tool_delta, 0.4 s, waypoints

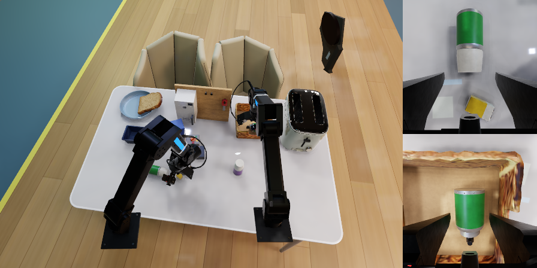R 268 1051 715, 17 98 1, -4 2 -100, 59. L -184 1038 454, -48 87 14, 26 -1 96, 71. Camera 1101, -2 84 53, 100 3 0

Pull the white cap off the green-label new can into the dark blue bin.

R505504480498492500501 L501500499500500499501
